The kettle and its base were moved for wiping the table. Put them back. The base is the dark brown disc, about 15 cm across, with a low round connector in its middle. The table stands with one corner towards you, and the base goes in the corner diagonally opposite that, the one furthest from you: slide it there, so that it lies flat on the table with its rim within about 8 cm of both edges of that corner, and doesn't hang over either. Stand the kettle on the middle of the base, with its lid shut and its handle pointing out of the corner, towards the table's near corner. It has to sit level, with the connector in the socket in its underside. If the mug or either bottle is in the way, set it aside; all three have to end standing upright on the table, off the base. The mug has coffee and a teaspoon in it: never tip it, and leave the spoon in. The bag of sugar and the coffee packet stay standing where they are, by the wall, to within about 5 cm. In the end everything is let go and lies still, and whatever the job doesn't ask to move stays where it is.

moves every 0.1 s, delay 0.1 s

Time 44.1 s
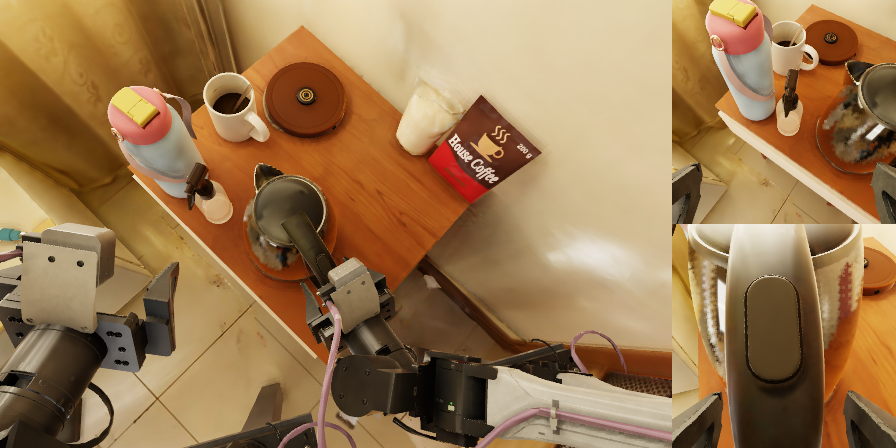C575 R511642268455547576586499551063 L459604266513563577599498484089

R495505499499497499500
R495505499499497498500
R496504500499497498500
R497503500
hold
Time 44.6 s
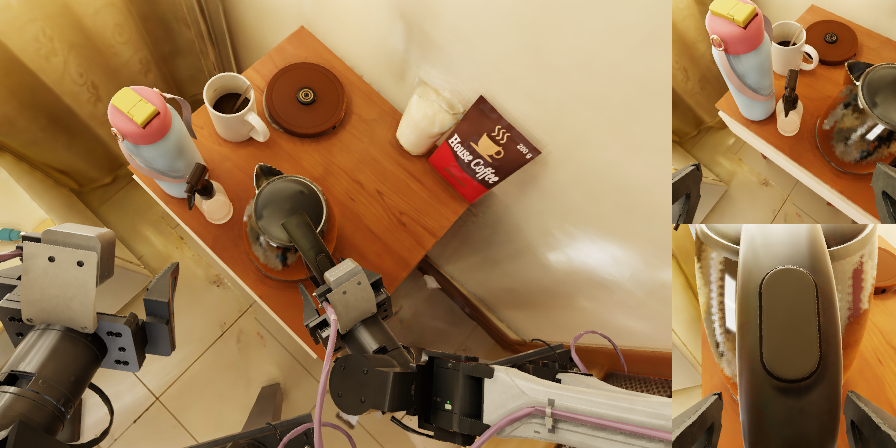C575 R510643268454548575585499553063 L459604266513563577599498484089

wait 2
R499498501
R500498501
R500498501
R499498500
R499498500
R499498500
R499498500
R500497500500501501487
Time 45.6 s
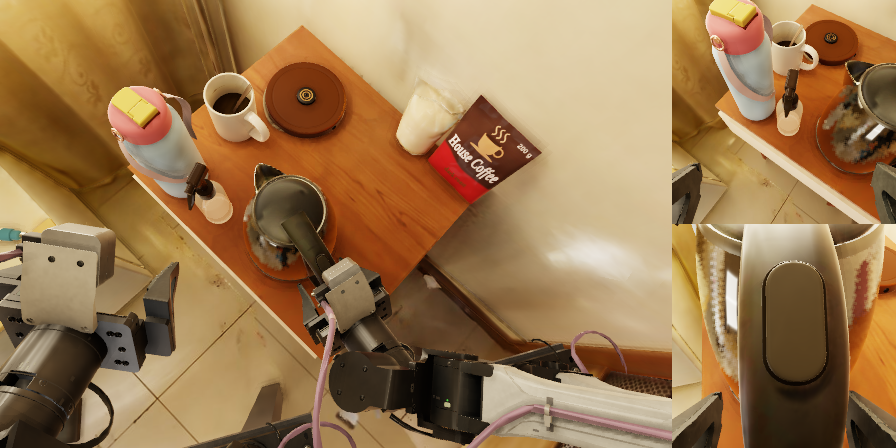C575 R509644268454548574584498554063 L459604266513563577599498484089

R500496500500501501487
R500497500500501501460
R501498500500501500460
R502499499500500500466
R502499500501500498474
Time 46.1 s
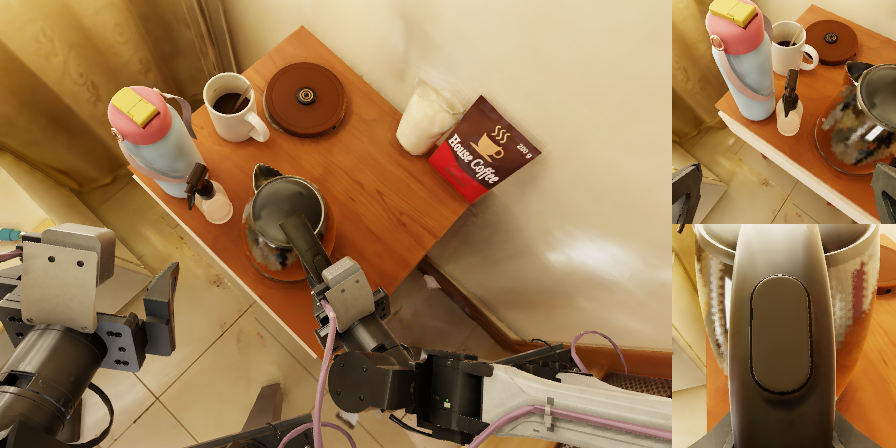C575 R509643268453548574585501553026 L459604266513563577599498484089

R502499499501500498474
R502499500501500498474
R506497500500500495490
R510494500500500493490
R510484499500500493490
R510475499500500494490
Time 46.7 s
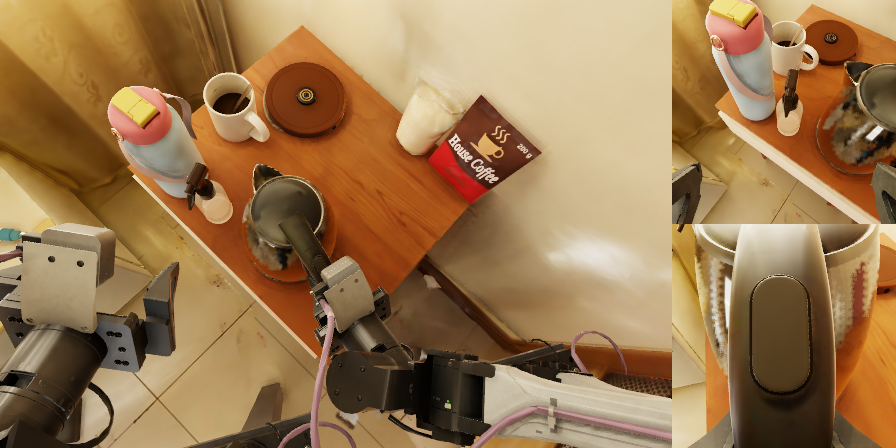C575 R509642268454549574585500553026 L459604266513563577599498484089

R505466500501500497490
R501459501502501502490
R496458503503501507490
R492456504504502512490
R490459506505503514490
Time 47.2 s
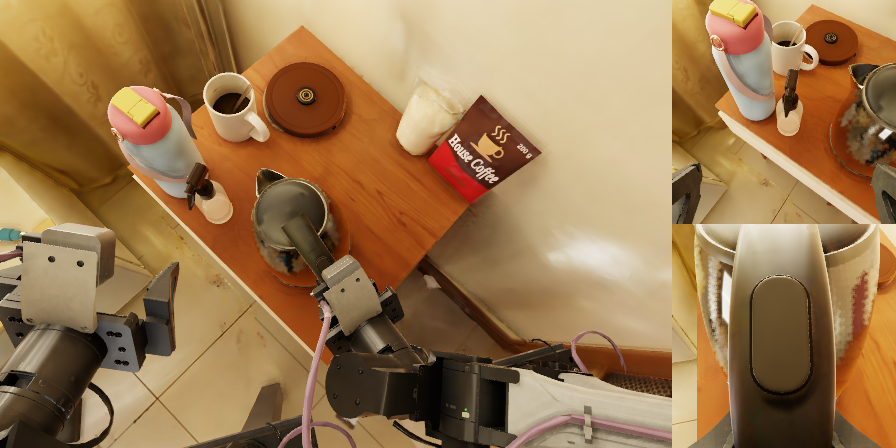C575 R512638266459557571583491556026 L459604266513563577599498484089

R489460506505503515490
R489461507505503515490
R489461507505503515490
R489461507505503516490
R489461506505503516490
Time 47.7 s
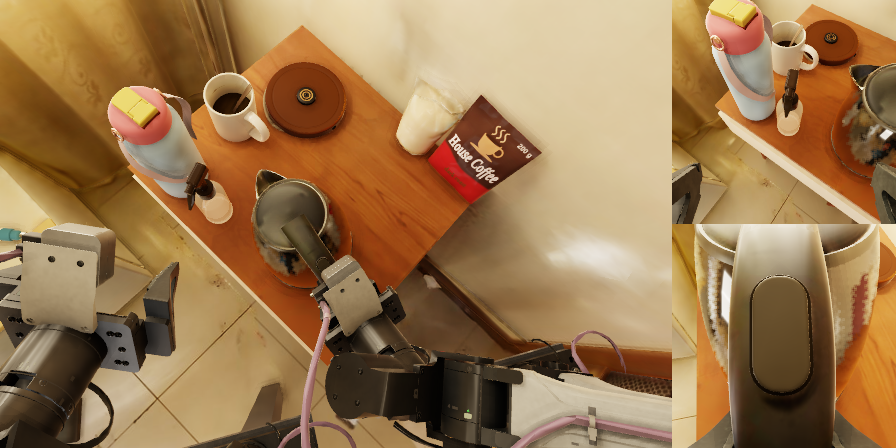C575 R512638266459558570582490556026 L459604266513563577599498484089

R489462506505504516490
R489465507505504515490
R490472507505504513490
R493482507504504510490
R495489505503503507490
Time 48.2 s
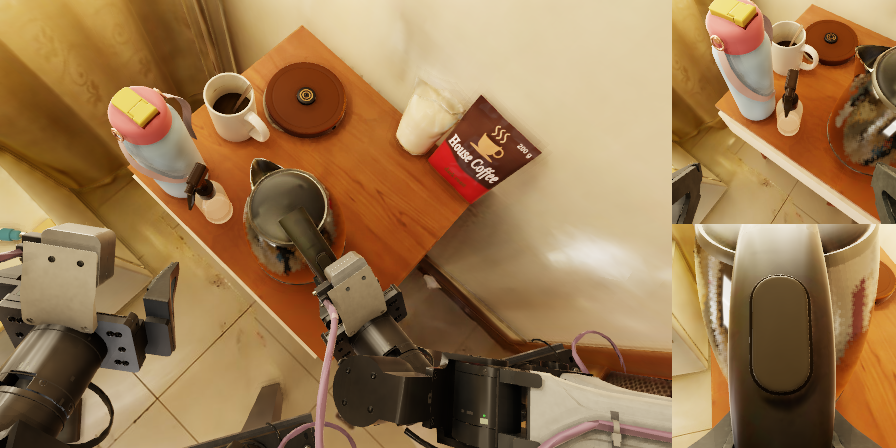C575 R510630267455553572583495555026 L459604266513563577599498484089

R496493503502502505490
R497496501501501503490
R497498500
hold
R499502500
